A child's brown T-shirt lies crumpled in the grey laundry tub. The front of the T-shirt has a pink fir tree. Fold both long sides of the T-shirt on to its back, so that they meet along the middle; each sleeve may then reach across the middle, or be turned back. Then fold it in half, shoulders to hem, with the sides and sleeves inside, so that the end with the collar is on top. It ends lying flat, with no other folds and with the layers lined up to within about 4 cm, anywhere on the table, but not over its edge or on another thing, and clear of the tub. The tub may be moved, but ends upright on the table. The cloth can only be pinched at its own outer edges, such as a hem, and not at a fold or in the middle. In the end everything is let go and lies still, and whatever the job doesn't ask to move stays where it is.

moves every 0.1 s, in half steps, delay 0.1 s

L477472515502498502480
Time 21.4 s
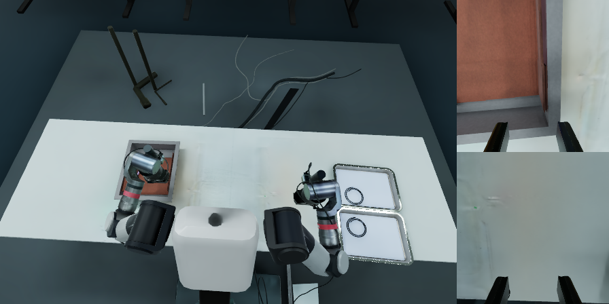C562 R591793338498599513600502496046e595752269 L416800367506600508599495491041e393754304

L453442528506498502480
L438426539508498504489e443438525
L440428537508498504500e447436522
L438428539508496506500
L440428537508496504500
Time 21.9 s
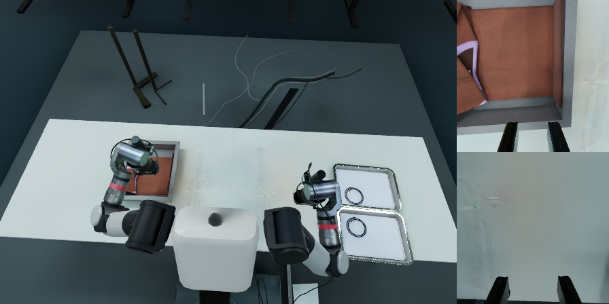C562 R591793338498599513600502496046e595752269 L403784375503599513600498493026e385744308

L442426537506496504500e463434520
L442426537506496504500e459422516
L463456524
L488486509
hold
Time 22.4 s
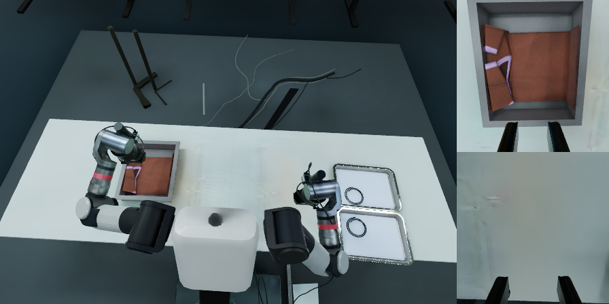C562 R591793338498599513600502496046e595752269 L393772381500599517600500495026e379733312

hold
L498506506502498500500e502504500
L491524518502492500500e506512504
L481550533502482502500e515522511
L474574545504474504500e523530519
L468594551504472508500e531536525
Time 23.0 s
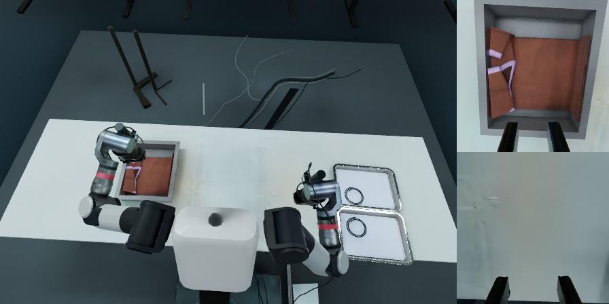C562 R591793338498599513600502496046e595752269 L387783389495598520599503510026e383738315

L464610550501472514500e539540530
L466618546501476522500e546540536
L472618541501484528500e550538536
L478612535499492530500e554536538
L483600531499498532500e556532538
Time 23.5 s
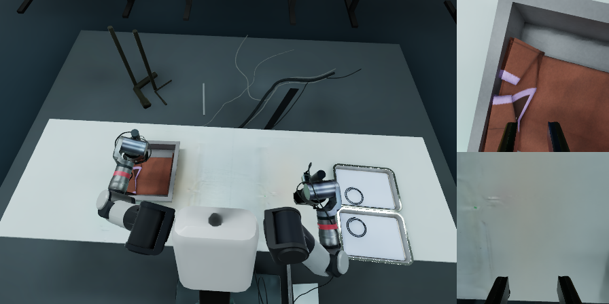C562 R591793338498599513600502496046e595752269 L378812400469593519593526526026e394746323

L491582528500504534500e554526534
L499564528499512532500e549520530
L503546526501514528500e543516524
L505530520501512522500e533512517
L507516514501508512500e520506509
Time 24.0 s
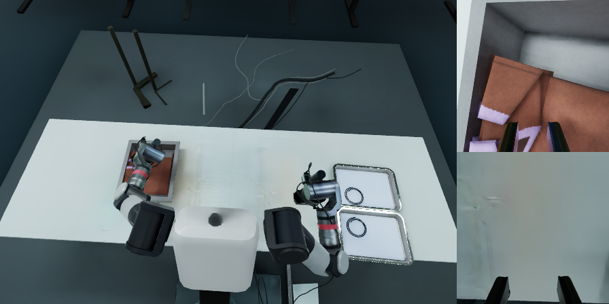C562 R591793338498599513600502496046e595752269 L377825405449583523586548519026e403751329

L504506508e508502504
hold
hold
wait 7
L500502500500498502500
L498502498500498504500
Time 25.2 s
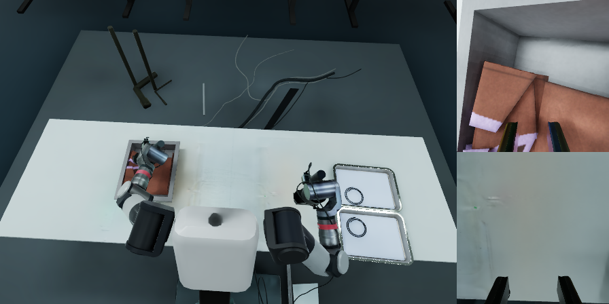C562 R591793338498599513600502496046e595752269 L377826406447582523585549518026e406752330

L500504498500498504500
L498504498500496506500
L498506498500496506500
L498504500500496504500
L498504498500496504500
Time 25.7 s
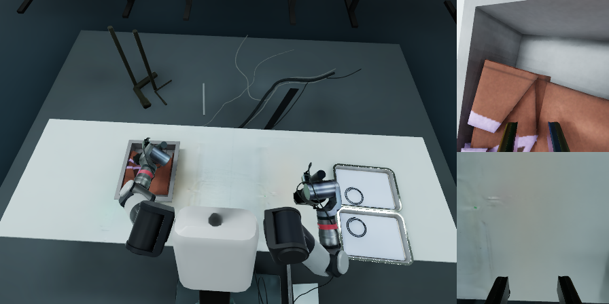C562 R591793338498599513600502496046e595752269 L377827406444580522582553521026e408752331

L498504500500496504500
L498506498498496506500
L498504500500496506500
hold
L498502500
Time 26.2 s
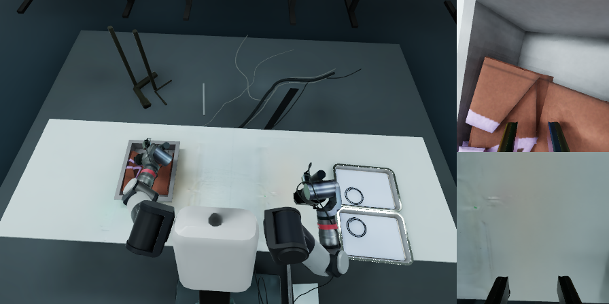C562 R591793338498599513600502496046e595752269 L376828406440577521580556523026e411752333

L496502500
L496504500
L496504500
L496504500
L496504500
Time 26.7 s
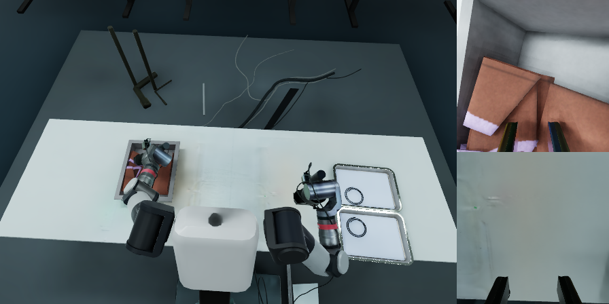C562 R591793338498599513600502496046e595752269 L375829406440577521580556523026e411752334

L496502500
L496504498
L494504498
L500500500
L500500500
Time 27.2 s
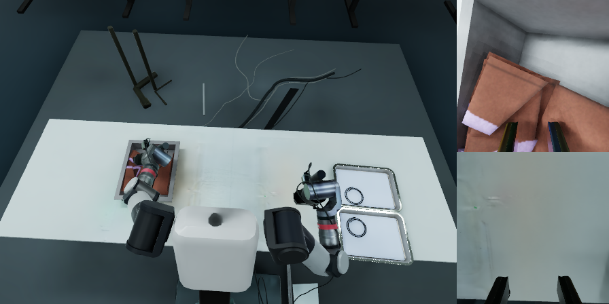C562 R591793338498599513600502496046e595752269 L375829407440577521580556523026e411752334

hold
hold
hold
L500502498500500500474
L500500500500500500474
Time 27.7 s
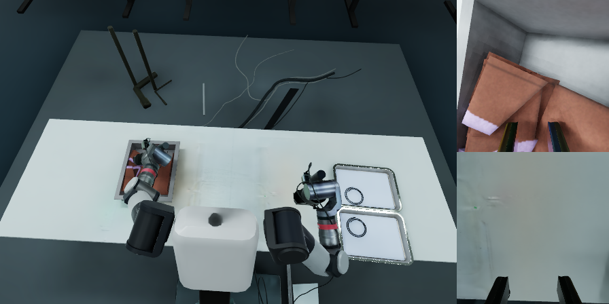C562 R591793338498599513600502496046e595752269 L375829407440577521580556523013e412752334

L500500500500500500488
L500500500500500500488
L500500500500500500488
hold
hold
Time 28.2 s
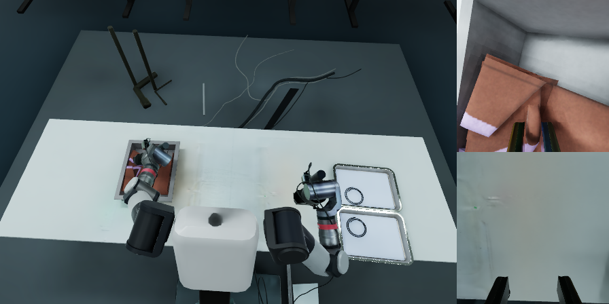C562 R591793338498599513600502496046e595752269 L375829406440577521580556523012e411751335

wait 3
L498498500e496500498
L494488504502496498490e490494500
L487472513506492494490e482486505
L477454521508488492490e474476507
L475440525509486488490e468468511
L475426529511484485490e462462512
L473414531511484483490e458454512
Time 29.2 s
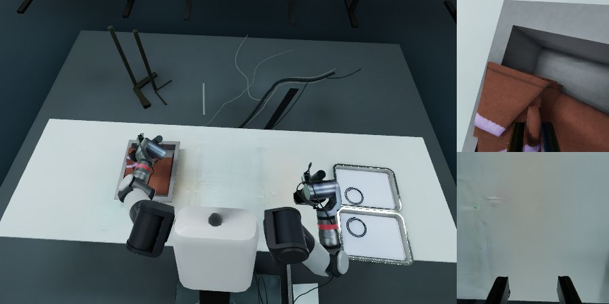C562 R591793338498599513600502496046e595752269 L371816411447583519582544536012e404744336

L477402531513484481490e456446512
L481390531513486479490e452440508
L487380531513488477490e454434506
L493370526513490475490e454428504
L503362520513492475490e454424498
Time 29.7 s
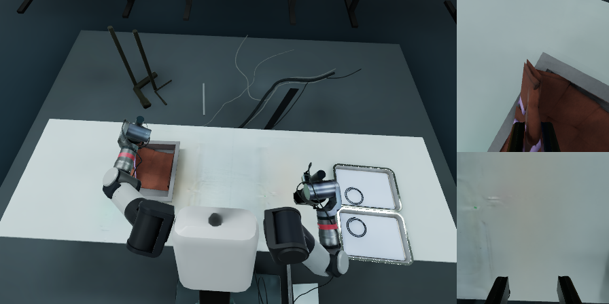C562 R591793338498599513600502496046e595752269 L369788418464590523584521549011e393728337

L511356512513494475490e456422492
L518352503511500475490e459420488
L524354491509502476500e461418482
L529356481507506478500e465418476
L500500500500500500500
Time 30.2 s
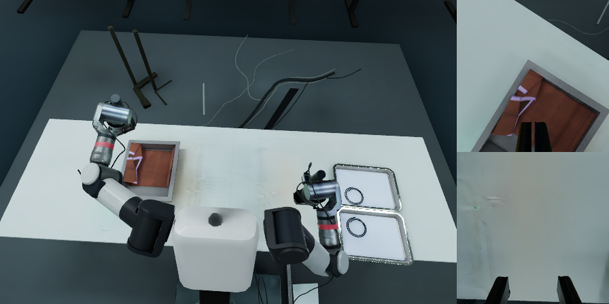C562 R591793338498599513600502496046e595752269 L375756417484594529587500549000e385713336

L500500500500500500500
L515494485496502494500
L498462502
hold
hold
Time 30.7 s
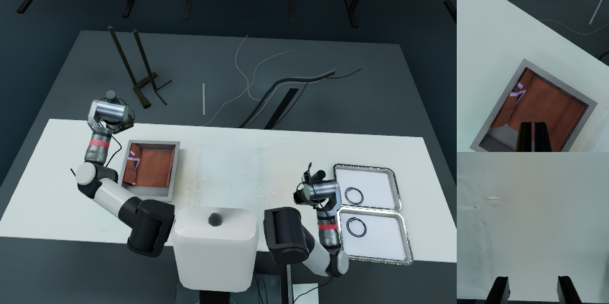C562 R591793338498599513600502496046e595752269 L375756417484594530587500549000e384710334

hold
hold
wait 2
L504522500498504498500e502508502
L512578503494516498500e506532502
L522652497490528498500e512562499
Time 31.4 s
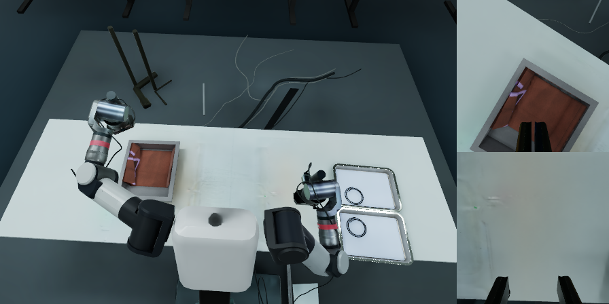C562 R591793338498599513600502496046e595752269 L377766418486595529591500542000e385716334

L531714479486536499500e516588491
L538744452484540497500e521600479
L541746426486540497500e523602469
L538722412488534497500e522592461
L532674412490526496500e518572463
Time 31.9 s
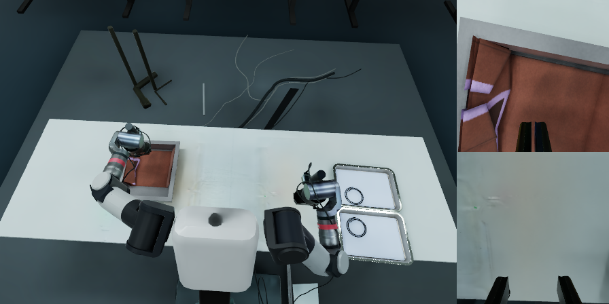C562 R591793338498599513600502496046e595752269 L386818406497597523599501510000e389733330

L521604439496516498500e511544473
L507540474498506500500e503516486
L502508496
hold
hold
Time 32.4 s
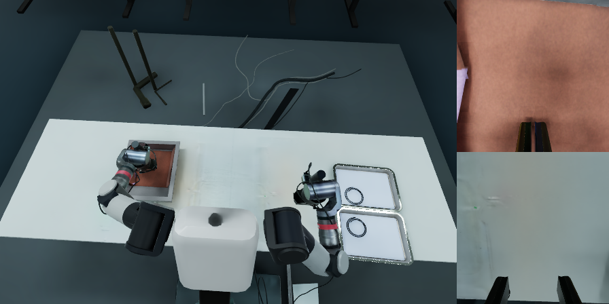C562 R591793338498599513600502496046e595752269 L389832398499598520600500504000e391741326

hold
L498502500500500500525
L498504500500500500525
L500504502502500498518
L502504502
L502504500
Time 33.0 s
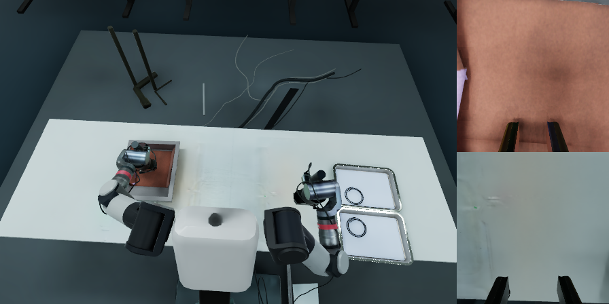C562 R591793338498599513600502496046e595752269 L389832398499598521600500503025e391742326

L502506500
L500508500
L500500500
L500500500
L500500498
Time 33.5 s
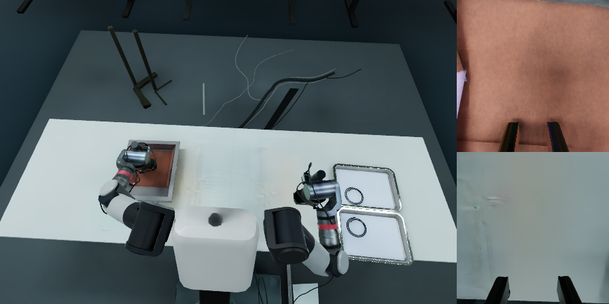C562 R591793338498599513600502496046e595752269 L389832399499598521600500503025e392742326

L500498498
hold
hold
L498498498
L498500496
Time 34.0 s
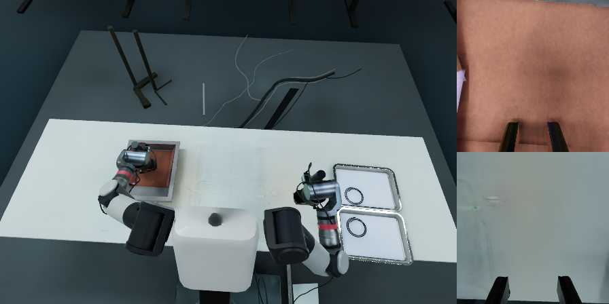C562 R591793338498599513600502496046e595752269 L389832398500598521600500503025e391742325

L501500484
L505502476
L505502472
L505502474
L505502476
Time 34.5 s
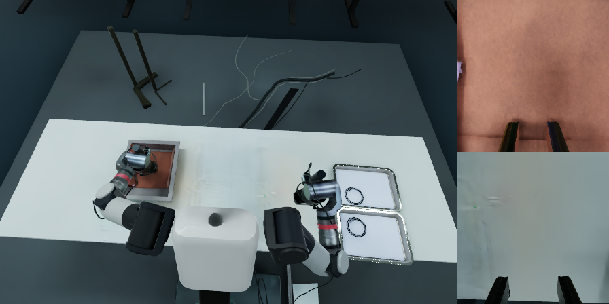C562 R591793338498599513600502496046e595752269 L390832393500598521600499504025e388741322

L503502480
L503502480
L503502482
L503502482
L503502484
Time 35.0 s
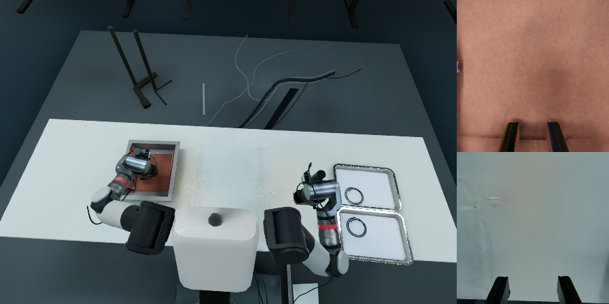C562 R591793338498599513600502496046e595752269 L391832389500598521600499504025e385741318

L503504486
L501504486
L501502488
L501502488
L501504488
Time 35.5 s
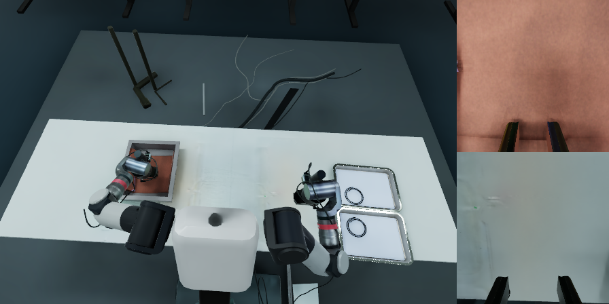C562 R591793338498599513600502496046e595752269 L392832387500598521600499503025e384740316

L501504488
L501504488
L502504490
L502504490
L502504490
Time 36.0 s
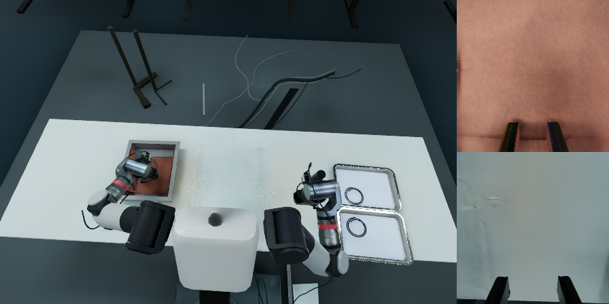C562 R591793338498599513600502496046e595752269 L393832385500598522600500503025e383740314

L502504490
L500504490
L499504488
L501504488
L502504490
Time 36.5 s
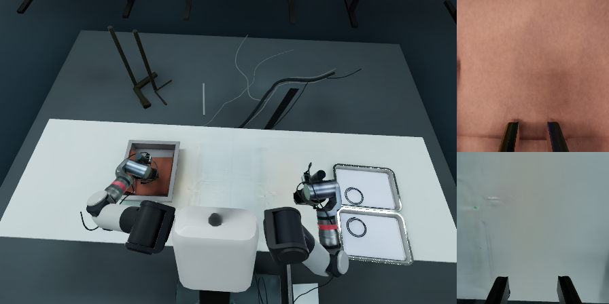C562 R591793338498599513600502496046e595752269 L393832384500598522600500503025e383740313

L502504490
L502504490
L502504490
L500504490
L500504492
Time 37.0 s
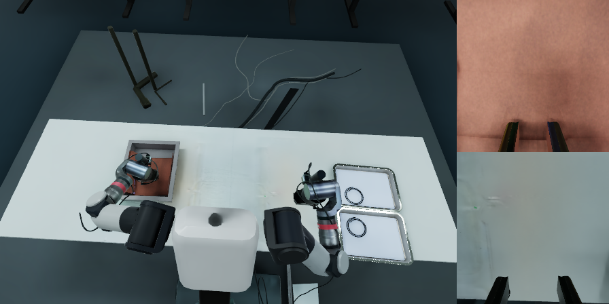C562 R591793338498599513600502496046e595752269 L393832383500598522600500503025e383739313

L500504494
L500504494
L500504494
L500500500
hold
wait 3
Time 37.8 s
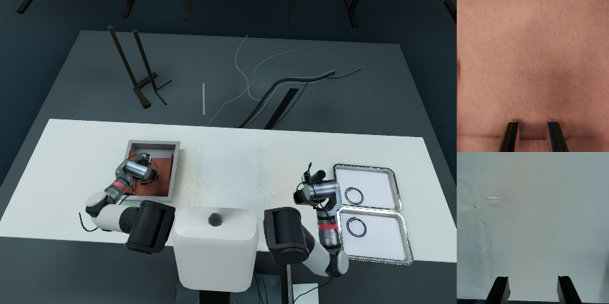C562 R591793338498599513600502496046e595752269 L393832383500598521600500503025e382739313

hold
hold
hold
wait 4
L492478510503496512495
L483456523503492526495
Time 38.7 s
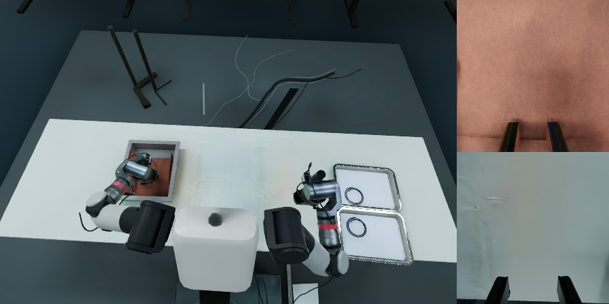C562 R591793338498599513600502496046e595752269 L393832383496598521600503506023e383739314

L482460535505494526500
L484476535505496520500
L485486527503496518500
L487486527503496518500
L487490529503496518500
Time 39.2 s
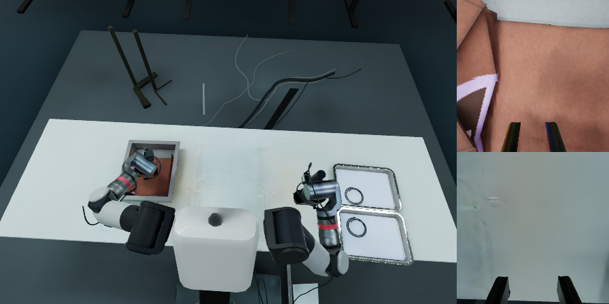C562 R591793338498599513600502496046e595752269 L388825389476594522597523511020e385739318

L485494529503494518500
L485494529503494516500
L487494527503496516500
L493494518502498510500
L495496516502498508500
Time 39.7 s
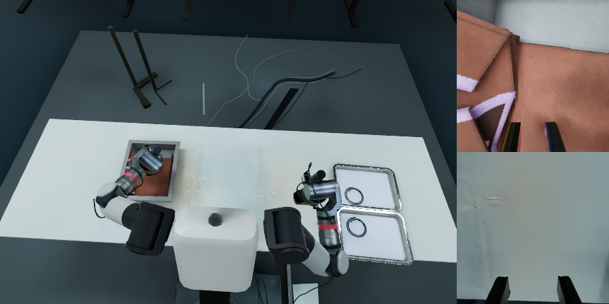C562 R591793338498599513600502496046e595752269 L384825395462590522592536515020e390742324

L489496519503496512500
L491498518503496512500
L493498518502498510500
L491498516502498510500
L493496516502496510500
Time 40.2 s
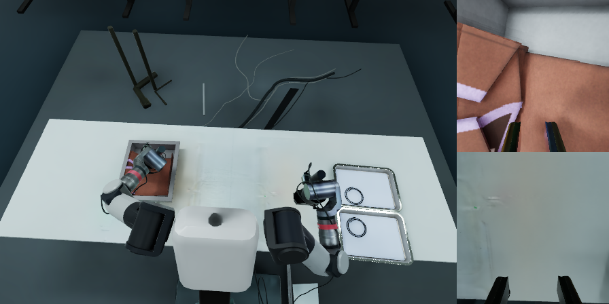C562 R591793338498599513600502496046e595752269 L382825398453586521588544518020e394744327

L495498514502496508500
L495498514502498508500
L495498512500498508500
L495498512500498508500
L497498512502498506500
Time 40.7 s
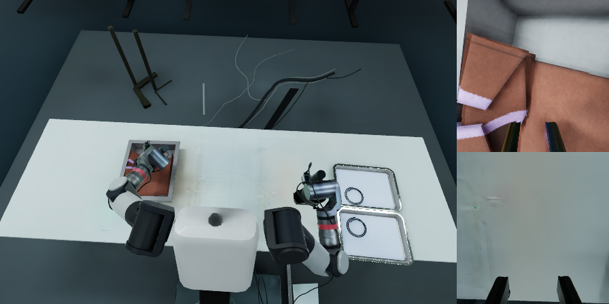C562 R591793338498599513600502496046e595752269 L380825400446582520584550520020e398745331

L496498508502498506500
L496498508
L496498508502500504500
L496498510502500506500
L498500508
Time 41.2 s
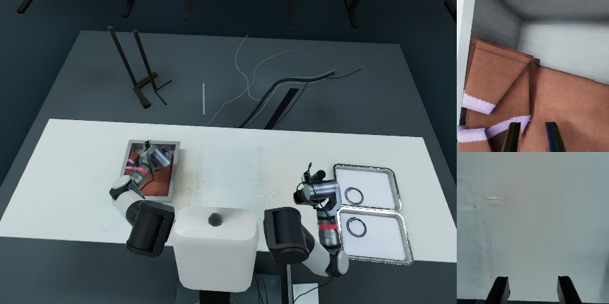C562 R591793338498599513600502496046e595752269 L379825401442579520581554521020e401746332

L500498508502498502500
L496498508502498504500
L498498510502500506500
L498498508502498506500
L498498508
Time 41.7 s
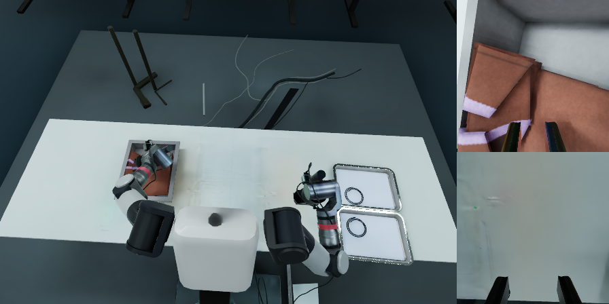C562 R591793338498599513600502496046e595752269 L379826402439577519579557523020e403746334

L496500508502498506500
L496500508502500506500
L500500508502500504500
L498498508
L500498508
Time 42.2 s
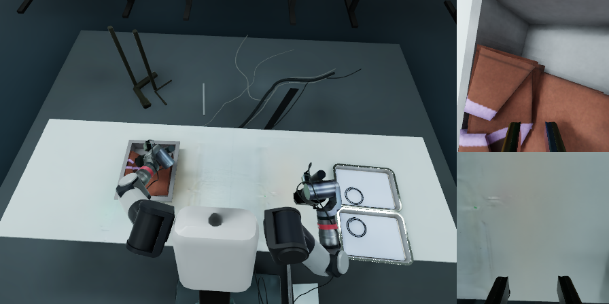C562 R591793338498599513600502496046e595752269 L378826403436575519577560524020e406747335

L500496506
L500496504
L500498504
L498498502
L498498502
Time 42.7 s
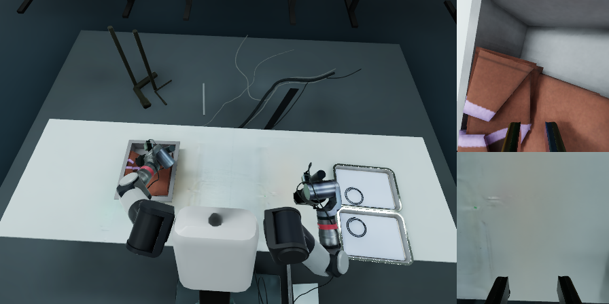C562 R591793338498599513600502496046e595752269 L379826404436575519577559524020e406746336

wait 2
L516494505498500496500e502496504
L563482513493504482500e498488510
L619460521488512464500e491478514
L655434521486522457500e485470517
L659420509484528457500e485468517
L636422496484532465500e489472515
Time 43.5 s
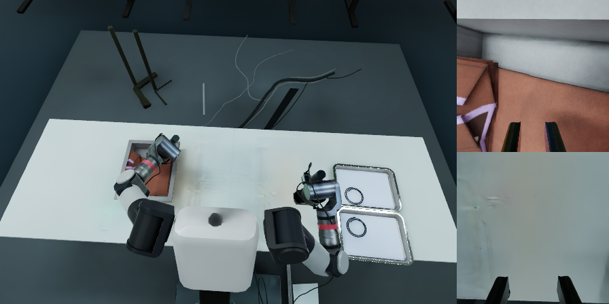C562 R591793338498599513600502496046e595752269 L411813406466593516594534503020e404742338

L584444492489524478500e492480508
L534474496496510492500e496490504
L506494500
hold
hold
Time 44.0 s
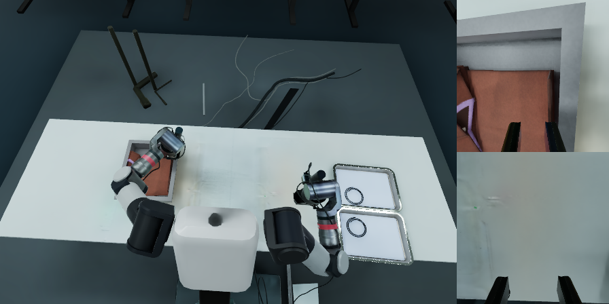C562 R591793338498599513600502496046e595752269 L419808405473595515596528495020e403739340

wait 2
L500504498
L500506498
L500506500
L500506500
L502508500
L502508500
L502508498
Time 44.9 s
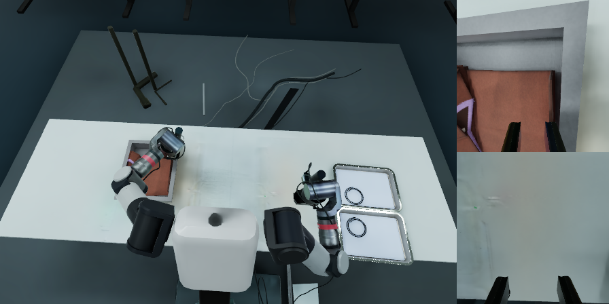C562 R591793338498599513600502496046e595752269 L418809405473595515596528495020e403739340

L502508498
L502508500
L502508500
L502508500
L502508500
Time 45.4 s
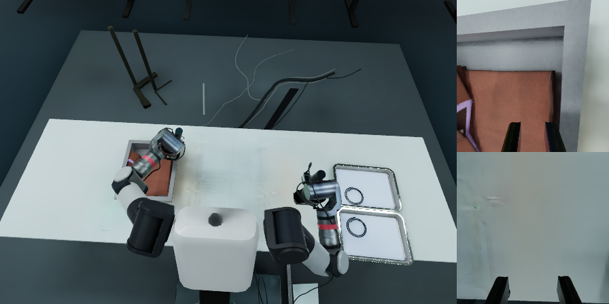C562 R591793338498599513600502496046e595752269 L418810405473595515596528495020e403740340

L502508498
L502508498
L502508500
L502508500
L502506500
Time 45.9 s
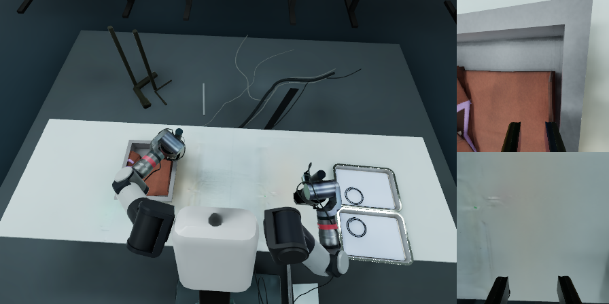C562 R591793338498599513600502496046e595752269 L418812405473595515596528495020e404740340

L502506500
L502508498
L502508498
L502508498
L502508500
